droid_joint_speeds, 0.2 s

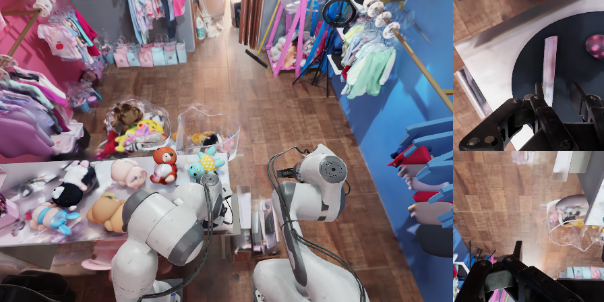R joints -4 -64 -8 -160 -4 126 -10, 345 -311 412, 48 0 -88, -1 100 0, 88. L joints -68 18 29 -147 -28 161 9, 363 4 26, 0 0 -100, 41 91 0, 36. Camera -136 -31 1270, 57 -3 -82, -6 -100 0

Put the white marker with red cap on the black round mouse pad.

[0.00, 0.00, 0.00, 0.00, 0.00, 0.00, 0.00, 0.00, -0.32, -0.45, 0.47, -0.08, 0.72, -0.28, -0.52, 0.58]
